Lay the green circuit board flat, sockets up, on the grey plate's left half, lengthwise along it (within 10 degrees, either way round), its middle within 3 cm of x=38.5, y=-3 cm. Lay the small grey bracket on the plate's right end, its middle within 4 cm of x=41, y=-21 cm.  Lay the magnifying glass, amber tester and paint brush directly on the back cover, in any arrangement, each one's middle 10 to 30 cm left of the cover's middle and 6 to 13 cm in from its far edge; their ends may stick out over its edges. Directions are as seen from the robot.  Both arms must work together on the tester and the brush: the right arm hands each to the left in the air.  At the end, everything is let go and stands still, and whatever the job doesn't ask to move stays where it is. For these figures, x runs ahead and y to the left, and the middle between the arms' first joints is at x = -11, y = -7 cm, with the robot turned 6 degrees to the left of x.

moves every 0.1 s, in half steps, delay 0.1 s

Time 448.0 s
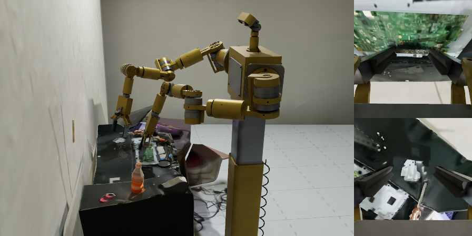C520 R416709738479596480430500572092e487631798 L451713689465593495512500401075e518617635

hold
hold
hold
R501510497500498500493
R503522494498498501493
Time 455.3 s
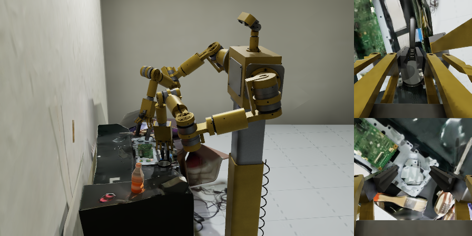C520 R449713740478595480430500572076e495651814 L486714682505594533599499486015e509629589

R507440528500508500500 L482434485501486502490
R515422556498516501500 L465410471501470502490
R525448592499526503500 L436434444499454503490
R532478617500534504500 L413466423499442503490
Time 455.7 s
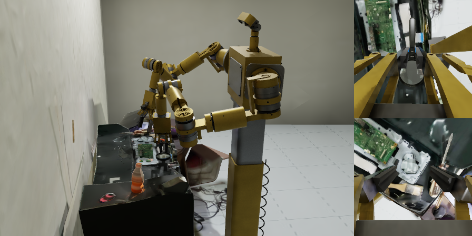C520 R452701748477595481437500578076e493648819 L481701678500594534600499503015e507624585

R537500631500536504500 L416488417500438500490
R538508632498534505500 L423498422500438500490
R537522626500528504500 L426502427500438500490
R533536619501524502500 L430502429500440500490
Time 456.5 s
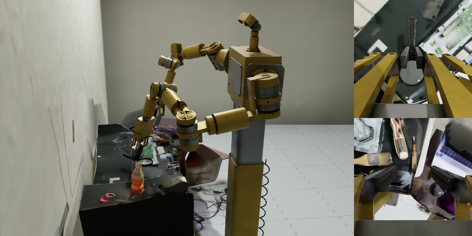C520 R464708786467594489467500594076e502625864 L448698647472594518554500584015e509622574

L423506424498440501490
L417510418498438501490
L431530431500450500490
Re497480502 L445550448500464500490
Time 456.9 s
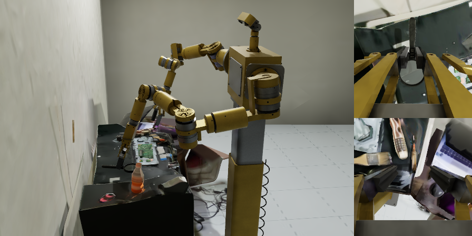C520 R465708786467594489467500594076e502625864 L431700630467594503511500599015e508621577

Re497476502 L473550472500480500490
R497494502 L497542495
L502530499
L502522499
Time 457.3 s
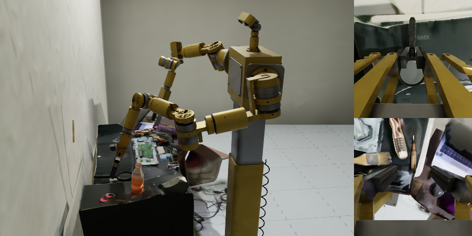C520 R464708787467594489467500594076e501622864 L426709625466594499498500600015e508624581

L502512499
Re497490499
Re497490499
hold
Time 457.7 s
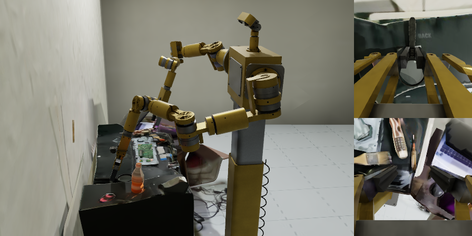C520 R465708787467594489467500594076e501621864 L426711625466594499498500600015e508625581

hold
hold
R496512500500498500460
R493524499502496499460
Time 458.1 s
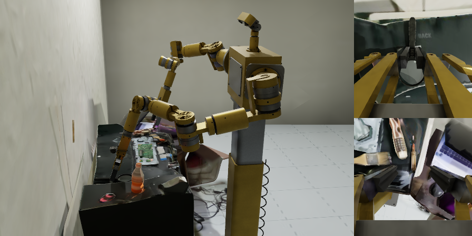C520 R464708786467594488467500594070e501621864 L426711625466594499498500600015e508625581

R497526502502498499472
R496522500500500500492
R497520499
R497518499e497490499
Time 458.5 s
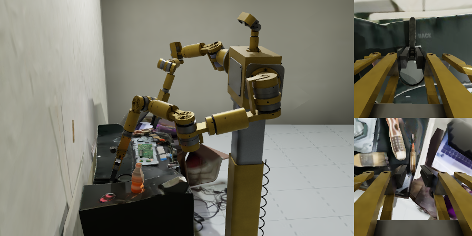C520 R462712787467594488466500594034e502622864 L426711625466594499498500600015e508625581

R500510500e497486499
hold
hold
hold
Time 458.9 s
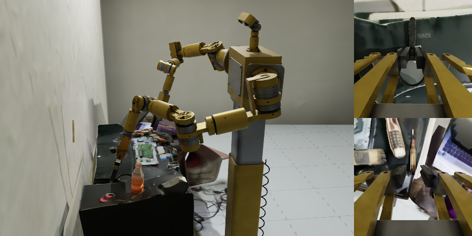C520 R463715787468594489466499594034e501621864 L426711625466594499498500600015e508625581

hold
R500500500500500500465 L500500500500500500530
R500500500500500500465 L501500502500500500530
R499500498500500500478 L500500500500500500525
R498500501500500500491 L500500500500500500507
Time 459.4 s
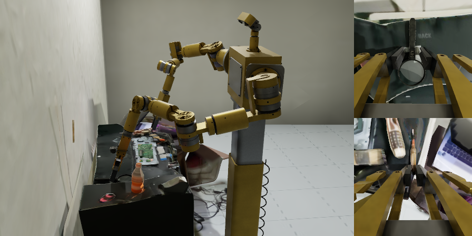C520 R463715787468594489465499594010e501621864 L426711625466594499498500600040e508625581

R500500500500500500491
R500500500500500500491
hold
R501484502 L500488500
R501466502 L500476500
R497436483500486500491 L500450504500504500500
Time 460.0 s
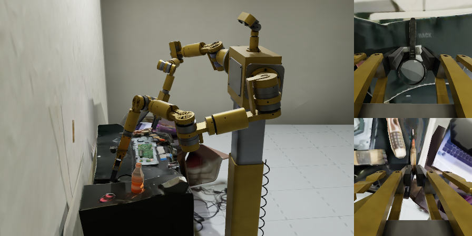C520 R463713787468594489466499594010e501620864 L426710624466594499498501600043e508625581

R496412465500472500491 L502428508500506500500
R497430430498458501491 L520426535501514502500
R497458401497444502491 L537434562501524502500
R504484401498440501491 L549456578500530500500
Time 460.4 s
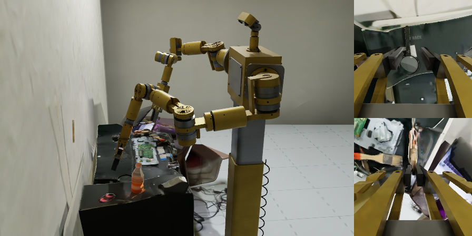C520 R464699777473594481442499581010e498616861 L430697630467594502506500600043e507619580

R503494408500442500491e470500451 L553474585501534502500
R505500412500442500491e472504447 L557486587501538502500
R506500414500442500491 L560492586500538500500
R507502415499442498491 L561492587500540500500
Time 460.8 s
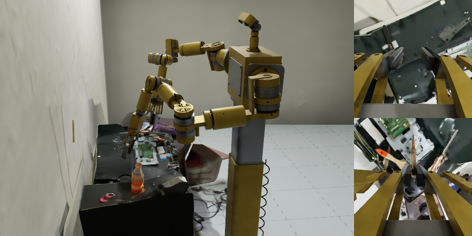C520 R464698757483594471411499546010e492617850 L441692647468594510532501595043e507618582

R507500415499440498491 L561490587500542500500
R507500415500442500490 L560490586500540500500
R509500410499442498490 L561492587500540500500
R511502402499440498490 L561492587500540500500
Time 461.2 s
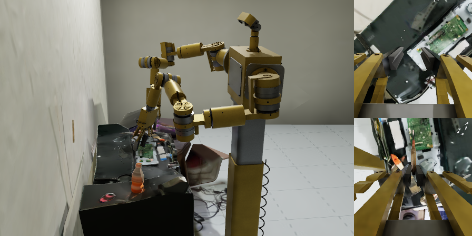C520 R465699740499594467400499501010e486619834 L454691665473594519559501581043e506617587

R511500395499442498490 L559490588500538500500
R513498389499446498490 L559492588500534500500
R512498387499452498490 L559496591500532500500
R512498412499470498490e513494385 L549514590500528500500
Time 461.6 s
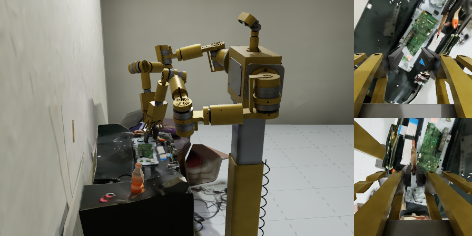C520 R466699719514594470409500459010e484619809 L467689684479594526579501561043e506616596

R511496439499490498490e513498426 L539528588500524500500
R508498470 L518540564500514500500
R503500494 L499546539
L497538523
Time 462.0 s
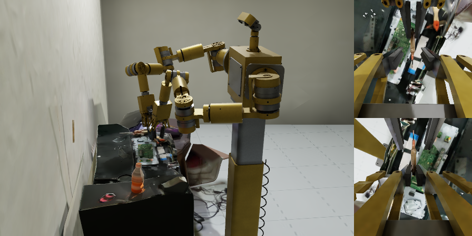C520 R467698709517594470413500451010e485618794 L472695699483594529587501549043e507618608

L498526513
L498512505
hold
hold
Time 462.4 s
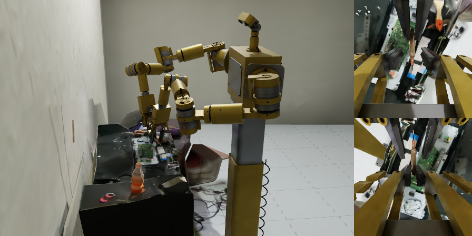C520 R467698709517594470413500451010e485618794 L472699701483594529587500550043e508620610

hold
L501500502500500500460
L501500502500500500460
L500500500500500500469
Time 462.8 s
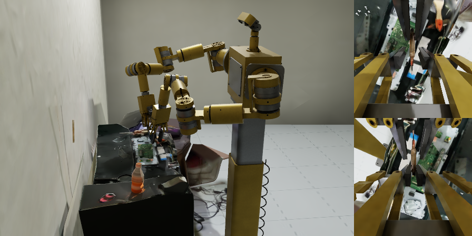C520 R467698709517594470413500451010e485618794 L472699702483594529587500549022e508620610

L500500500500500500489
L500500500500500500492
L500500500500500500493
L500500500500500500492
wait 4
R500500500500500500538
R500500500500500500538
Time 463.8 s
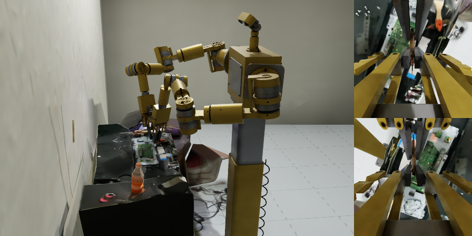C520 R468698709517594470413500451013e485618794 L472699702483594529587500549009e508620611

R500500500501500502531
R500500500500500500511
hold
hold
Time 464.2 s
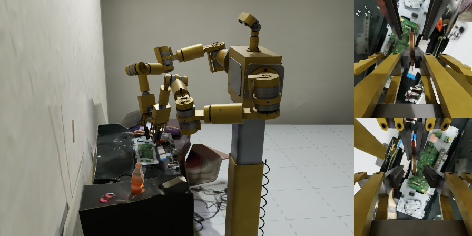C520 R468698709517594470413500451046e485618794 L472699702483594529587500549009e508620611

hold
R495484507
R491470517
R490464552 L489500485
